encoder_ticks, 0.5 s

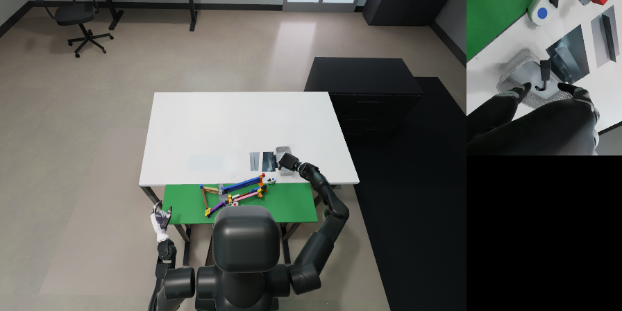R joints -64 -49 65 34 -47 -26 -6, 596 -283 111, 41 -1 -91, 55 80 24, 36, tips 2 87 168, 2 140 186, -10 96 122, -27 101 119, -48 106 117. L joints 13 25 3 -25 -37 -5 28, 360 342 168, 77 -49 41, 55 83 -3, 54, tips -5 91 166, -4 160 173, 7 110 114, 24 113 115, 42 111 114. Camera -88 40 1249, 56 -3 -83, -4 -100 1
1317,1486,2792,2439,1509,1753,1980,36,2,87,168,2,140,186,-10,96,122,-27,101,119,-48,106,117,2199,2335,2078,1763,1628,1995,2366,54,-5,91,166,-4,160,173,7,110,114,24,113,115,42,111,114

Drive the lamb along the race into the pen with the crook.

1308,1490,2835,2447,1522,1772,1955,33,2,87,168,2,140,186,-10,96,122,-27,101,119,-48,106,117,2199,2335,2078,1763,1628,1995,2366,57,-5,92,166,-4,159,173,7,110,114,24,113,115,42,111,114
